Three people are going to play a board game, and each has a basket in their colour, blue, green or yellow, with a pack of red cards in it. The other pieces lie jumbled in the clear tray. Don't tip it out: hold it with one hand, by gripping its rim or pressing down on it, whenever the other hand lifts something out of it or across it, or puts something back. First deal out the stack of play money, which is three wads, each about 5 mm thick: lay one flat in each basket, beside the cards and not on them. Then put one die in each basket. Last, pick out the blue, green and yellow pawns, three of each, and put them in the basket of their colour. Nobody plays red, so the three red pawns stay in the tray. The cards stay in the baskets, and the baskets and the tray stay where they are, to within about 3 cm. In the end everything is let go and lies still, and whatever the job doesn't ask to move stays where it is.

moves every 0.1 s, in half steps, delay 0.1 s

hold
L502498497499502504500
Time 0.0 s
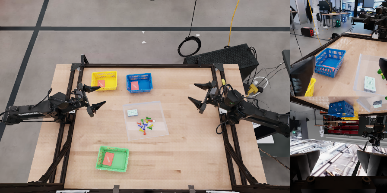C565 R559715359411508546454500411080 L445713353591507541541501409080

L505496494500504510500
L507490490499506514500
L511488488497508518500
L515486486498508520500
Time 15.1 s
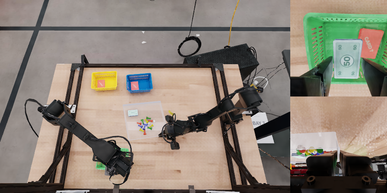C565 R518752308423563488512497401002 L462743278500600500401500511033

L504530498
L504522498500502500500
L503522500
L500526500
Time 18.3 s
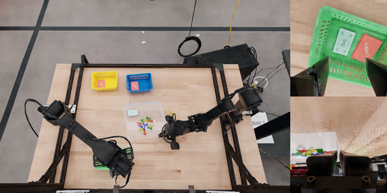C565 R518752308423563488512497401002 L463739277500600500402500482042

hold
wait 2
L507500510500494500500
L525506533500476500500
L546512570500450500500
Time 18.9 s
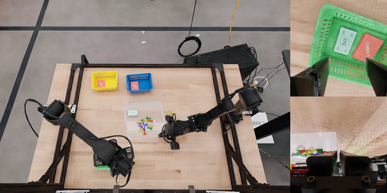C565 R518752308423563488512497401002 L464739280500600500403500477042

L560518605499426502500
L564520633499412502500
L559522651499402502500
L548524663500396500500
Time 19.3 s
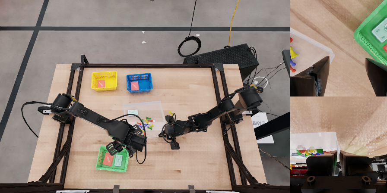C565 R518752308423563488512497401002 L476743305500600500432500427042

L532524667500396500500
L515522657500404500500
L503520636497418500500
L497514604498438499500
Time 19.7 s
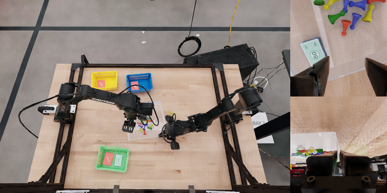C565 R518752308423563488512497401002 L480747335500600500493500400042

L495510561500462500500
L496506522499484502500
hold
hold
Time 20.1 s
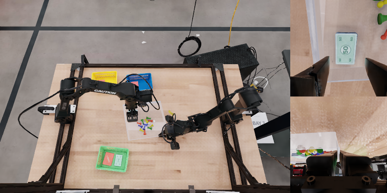C565 R518752308423563488512497401002 L480748343500600500510500401042

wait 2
L501510498
L504522498500502500500
L503530500
L501530498
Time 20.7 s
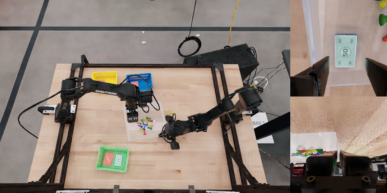C565 R518752308423563488512497401002 L480752343500600500509500400042

L500528497
L500518500
L500512500
L500510500
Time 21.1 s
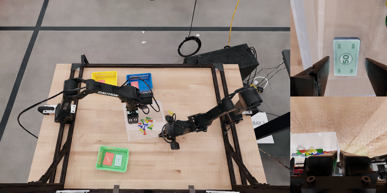C565 R518752308423563488512497401002 L480756343500600500509500400042

L498508499
L500506500
L500504500500500500485
L500502500500500500485
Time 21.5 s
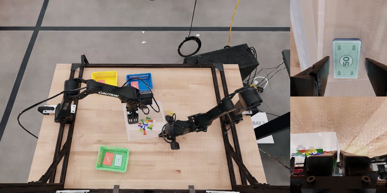C565 R518752308423563488512497401002 L480757343500600500509500400036

L498500499500500500491
L498500499500500500494
L497502500500500500494
L500500500500500500494
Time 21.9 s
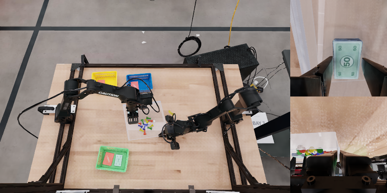C565 R518752308423563488512497401002 L480757343500600500509500400033

L500488500500500500504
L498476499
L500472500500484500500
L502470501500468500500
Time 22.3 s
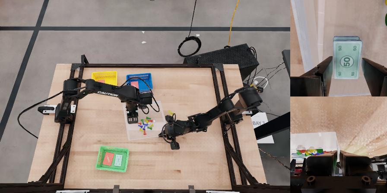C565 R518752308423563488512497401002 L480754343499600500511500401033

L500470500500462500500
L500468500498468499500
L500474500498474499500
L502486501500486500500
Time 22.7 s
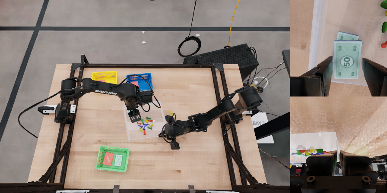C565 R518752308423563488512497401002 L480748342499600500534500406033

L502494501
hold
hold
hold
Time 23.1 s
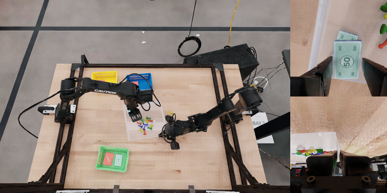C565 R518752308423563488512497401002 L480747342499600500536500407033

hold
L505498506501496498500
L518494523500484497500
L534486549501470496500
L545478574500458493500
L548476594500448493500
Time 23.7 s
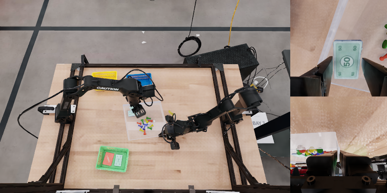C565 R518752308423563488512497401002 L486745351502600500552499414033

L546476610500442493500
L538476619500440493500
L528478622500440493500
L516480615500444493500
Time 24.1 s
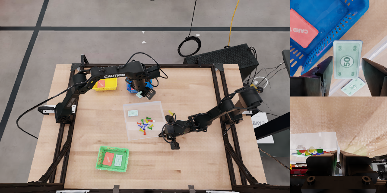C565 R518752308423563488512497401002 L494741373506600503581496442033

L506484601500452493500
L501490577499464494500
L500494544500478497500
L500498517498492499500
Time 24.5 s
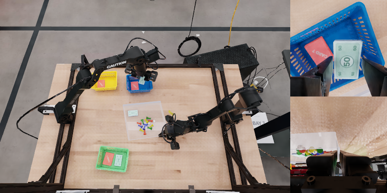C565 R518752308423563488512497401002 L495738389509599505594493466033

hold
hold
hold
hold
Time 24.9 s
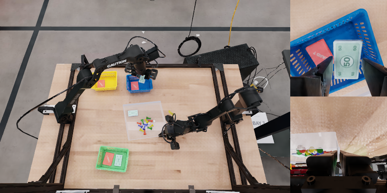C565 R518752308423563488512497401002 L495738390509599505594493466033

L498512499499484502500
L500522497496468502500
L502528494494462501500
L504528495494468501500
L501524498496474502500
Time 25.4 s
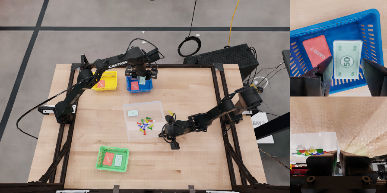C565 R518752308423563488512497401002 L495743389507600504599494488033

L502524497496470502500
L502526497494464501500
L502526497496476502500
L501528498496492505500
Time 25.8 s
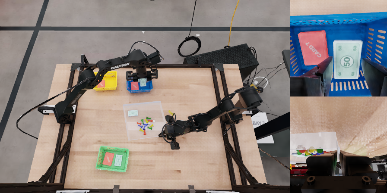C565 R518752308423563488512497401002 L496748388504600502599496509033

L501530498498502506500
L500530500496500505500
L500528500496500505500
L502522501
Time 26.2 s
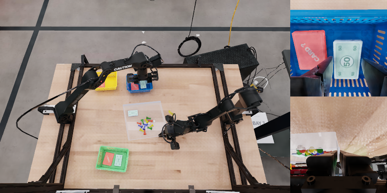C565 R518752308423563488512497401002 L496755388500600500600500508033

L502516501
L502514501
L500508500499500502514
L501502498499500502508
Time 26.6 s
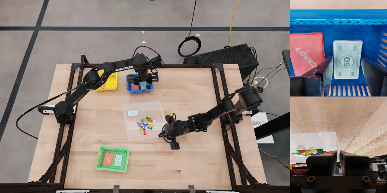C565 R518752308423563488512497401002 L496757388500600500600500508036

hold
hold
hold
hold
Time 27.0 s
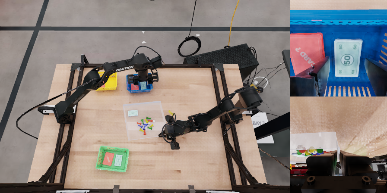C565 R518752308423563488512497401002 L496757388499600500600501508042

hold
L500486500502500497500
L498476499
L498472499502500497500
L500470500504500495500
L500472500504512495504
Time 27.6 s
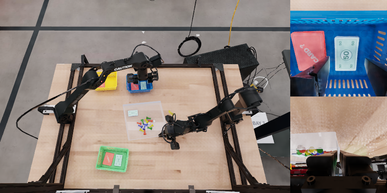C565 R518752308423563488512497401002 L496752388502600501600498508042

L499472502505522496500
L498472499504526498500
L499472502504526498500
L499472502504528498500
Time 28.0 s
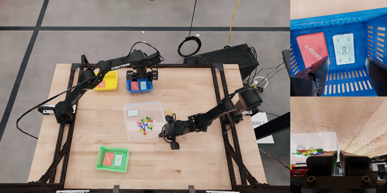C565 R518752308423563488512497401002 L496747388505600503600496492045

L500472500505528496500
L500470500505526496500
L498470499504526498500
L500472500504526498500
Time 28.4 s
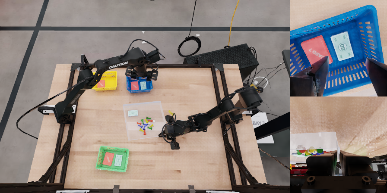C565 R518752308423563488512497401002 L496741388508600505596494473045

L500484500501516498500
L500494500
hold
hold
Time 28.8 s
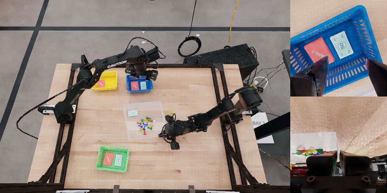C565 R518752308423563488512497401002 L495739388509599505594493466045

hold
L500502493502504501500
L501506468500520503500
L499508440502538504500
L493514414503556507500
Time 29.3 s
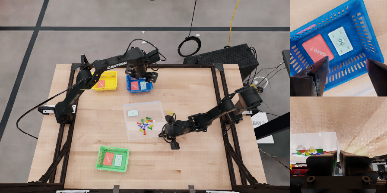C565 R518752308423563488512497401002 L495740383508600504589495455045

L486518396501568508500
L476522386501576508500
L466524384501580508500
L457524390503578507500
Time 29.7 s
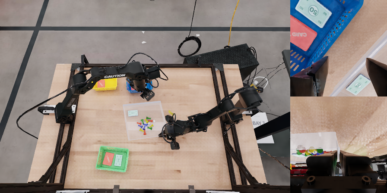C565 R518752308423563488512497401002 L491743361504600501556499417045

L450522402503574507500
L454520420501564506500
L462516440501548506500
L473510466500528503500
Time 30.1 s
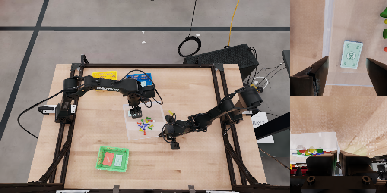C565 R518752308423563488512497401002 L482747344500600500514500401045

L489504487500512500500
hold
hold
hold
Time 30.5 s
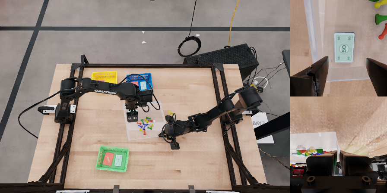C565 R518752308423563488512497401002 L480748343500600500509500400045

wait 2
L500512500
L500524503
L499530502
L498524503
L499524502
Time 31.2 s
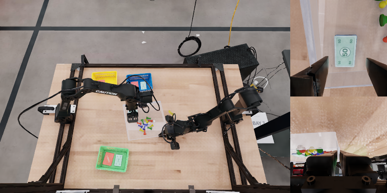C565 R518752308423563488512497401002 L480752343500600500509500400045

L500526500
L500530500
L500524500
L500516500
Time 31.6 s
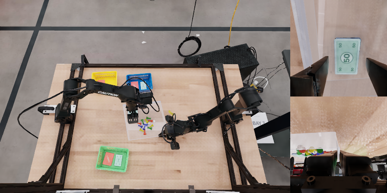C565 R518752308423563488512497401002 L480757343500600500509500400045

L500508500
L498506499
L498504499500500500482
L499502502500498500482
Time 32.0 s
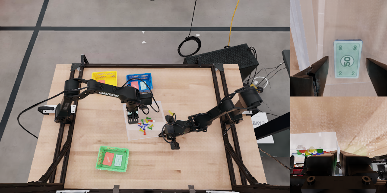C565 R518752308423563488512497401002 L480758343500600500509500400039

L499502502502498501488
L500502500502500501494
L498500499500500500494
L500502500500500500494
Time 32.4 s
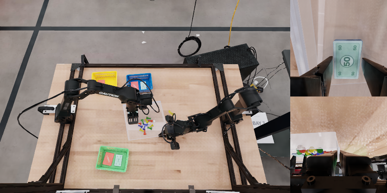C565 R518752308423563488512497401002 L480758343500600500509500400033

L498490499499500502504
L500476500
L500470500
L500470503501496498500
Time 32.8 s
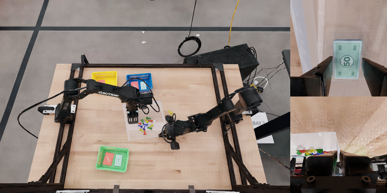C565 R518752308423563488512497401002 L480755343499600500509500400033

L500468500
L500468500500496500500
L500468500500496500500
L500470500500494500500
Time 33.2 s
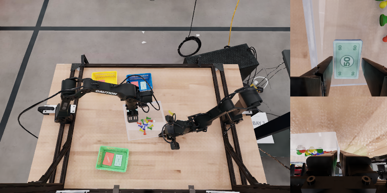C565 R518752308423563488512497401002 L480749343499600500512500401033

L500470500500494500500
L500478500
L500490500
hold
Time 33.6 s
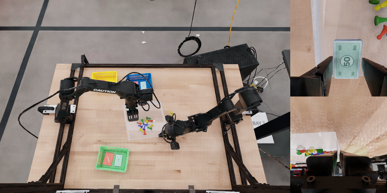C565 R518752308423563488512497401002 L480745343499600500514500401033

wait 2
L496498512500492500500
L488494541500474500500
L473490582500450500500
L453486612498428499500
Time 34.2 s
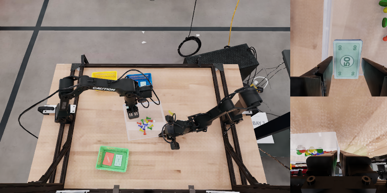C565 R518752308423563488512497401002 L478744350500600500531500405033

L433484630498410499500
L416482637500400500500
L402482632499396502500
L393482617497398500500
